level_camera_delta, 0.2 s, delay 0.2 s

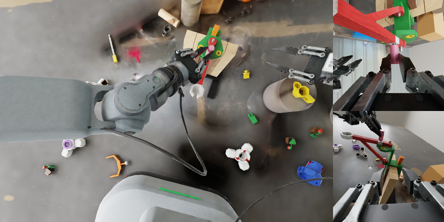R 263 527 182, -85 35 39, 30 -30 91, 36. L 90 520 200, 64 50 58, -66 -3 75, 14. Camera 967, -5 100 7, 100 5 0

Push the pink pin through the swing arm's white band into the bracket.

R500500500500500500501 L500505500500500500486
